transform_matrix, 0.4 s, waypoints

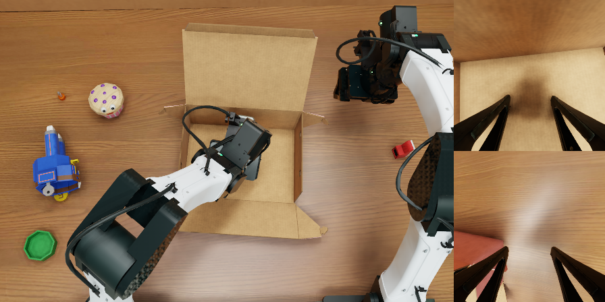R 444 -244 102, 20 19 -96, 1 -98 -19, 63. L 344 9 17, 48 -11 -87, -22 -98 0, 59. Camera 23 42 902, 35 -1 -94, -3 -100 0
right matrix: 0.980 0.006 0.197 0.444 -0.032 -0.981 0.189 -0.244 0.195 -0.192 -0.962 0.102; gripper: 0.063
left matrix: 0.848 -0.217 0.484 0.344 -0.190 -0.976 -0.106 0.009 0.495 -0.002 -0.869 0.017; gripper: 0.059

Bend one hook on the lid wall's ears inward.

right matrix: 0.979 0.004 0.205 0.445 -0.031 -0.986 0.167 -0.247 0.202 -0.169 -0.965 0.104
left matrix: 0.865 -0.225 0.448 0.338 -0.203 -0.974 -0.098 0.014 0.458 -0.006 -0.889 0.005; gripper: 0.060
